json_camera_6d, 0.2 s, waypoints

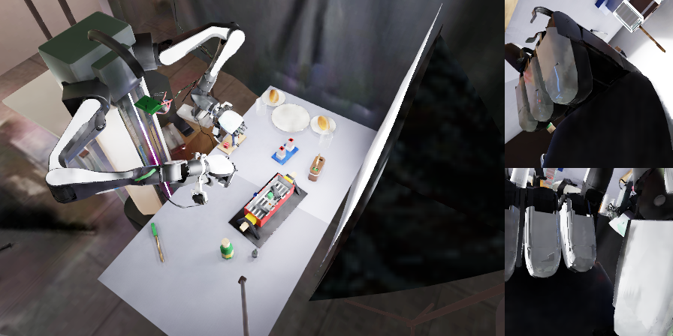R -134 47 1188, -21 21 95, -88 38 -28, 21, tips 33 93 71, 35 46 76, 22 74 4, 40 70 -7, 51 71 -24. L -112 -116 1444, -28 91 31, 90 36 -25, 47, tips 34 -105 84, 35 -31 87, 20 -70 21, 33 -71 6, 48 -69 -7. Camera 1161, 0 -56 -83
{"right": {"position": [-0.134, 0.047, 1.188], "rotation": [0.419, 0.902, -0.108, -0.884, 0.377, -0.277], "gripper": 0.021, "thumb": [0.033, 0.093, 0.071], "index": [0.035, 0.046, 0.076], "middle": [0.022, 0.074, 0.004], "ring": [0.040, 0.070, -0.007], "little": [0.051, 0.071, -0.024]}, "left": {"position": [-0.112, -0.116, 1.444], "rotation": [0.339, -0.206, 0.918, 0.898, 0.361, -0.251], "gripper": 0.047, "thumb": [0.034, -0.105, 0.084], "index": [0.035, -0.031, 0.087], "middle": [0.020, -0.070, 0.021], "ring": [0.033, -0.071, 0.006], "little": [0.048, -0.069, -0.007]}}

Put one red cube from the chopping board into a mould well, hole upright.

{"right": {"position": [-0.134, 0.047, 1.188], "rotation": [0.419, 0.901, -0.109, -0.884, 0.377, -0.277], "gripper": 0.026, "thumb": [0.033, 0.093, 0.071], "index": [0.035, 0.046, 0.076], "middle": [0.022, 0.074, 0.004], "ring": [0.040, 0.070, -0.007], "little": [0.051, 0.071, -0.024]}, "left": {"position": [-0.114, -0.108, 1.446], "rotation": [0.338, -0.203, 0.919, 0.900, 0.354, -0.253], "gripper": 0.044, "thumb": [0.034, -0.105, 0.084], "index": [0.035, -0.031, 0.087], "middle": [0.020, -0.070, 0.021], "ring": [0.033, -0.071, 0.006], "little": [0.048, -0.069, -0.007]}}
